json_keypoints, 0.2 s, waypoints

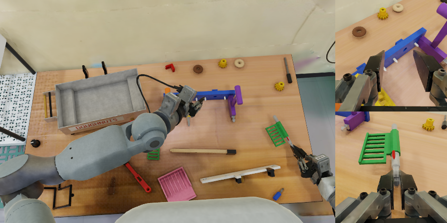R 306 -444 59, 85 24 -47, 33 -94 11, 8. L 493 -108 145, 60 -58 -55, -65 -75 8, 37. Camera 101 26 965, 38 -2 -92, -6 -100 0
{"right": {"points": [204.5, -472.6, 114.7, 301.9, -430.6, 57.1, 311.0, -456.7, 60.2]}, "left": {"points": [421.3, -38.3, 210.4, 474.8, -129.4, 146.8, 512.0, -86.6, 142.2]}}

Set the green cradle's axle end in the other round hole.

{"right": {"points": [252.3, -329.3, 138.4, 339.3, -276.0, 74.4, 349.2, -293.3, 76.6]}, "left": {"points": [529.1, -87.7, 183.1, 512.8, -178.4, 101.0, 570.6, -170.3, 101.3]}}
